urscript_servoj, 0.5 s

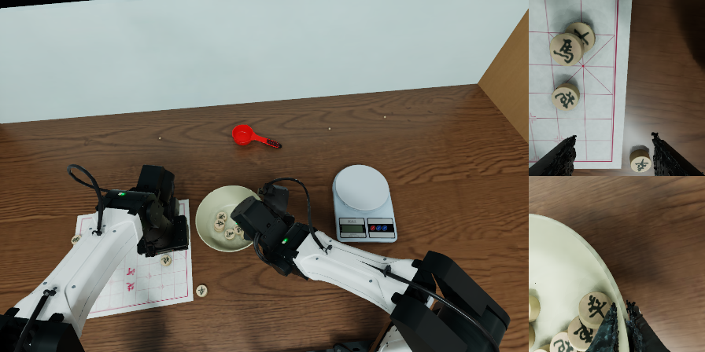R joints 46 92 50 -12 24 50, 322 -28 101, 66 9 -74, -14 -96 -24, 8. L joints -13 89 62 -58 1 -17, 274 183 102, 7 -3 -100, 8 -100 3, 39. Camera 23 -15 813, 50 -3 -87, -10 -99 -2
servoj([0.8040, 1.6060, 0.8708, -0.2171, 0.4178, 0.8718]) # right
rq_move(234) # right
servoj([-0.2282, 1.5496, 1.0759, -1.0106, 0.0236, -0.2943]) # left
rq_move(147) # left

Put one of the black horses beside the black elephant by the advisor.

rq_move(255) # right
servoj([-0.1169, 1.7625, 1.3314, -1.1006, 0.0122, -0.1175]) # left
rq_move(145) # left
